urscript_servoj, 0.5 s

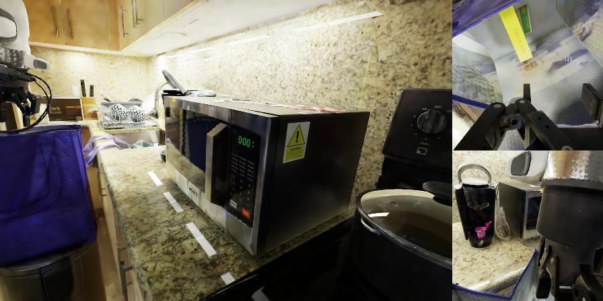R joints 2 7 49 -113 5 124 -3, 369 476 194, -8 20 -98, -77 62 19, 58. Camera 318 -450 328, 71 65 -28, 68 -73 5
servoj([0.0283, 0.1273, 0.8484, -1.9737, 0.0903, 2.1646, -0.0482])
rq_move(86)

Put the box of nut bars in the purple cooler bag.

servoj([0.0198, 0.0133, 0.8447, -1.9472, 0.1295, 2.1071, -0.0071])
rq_move(87)
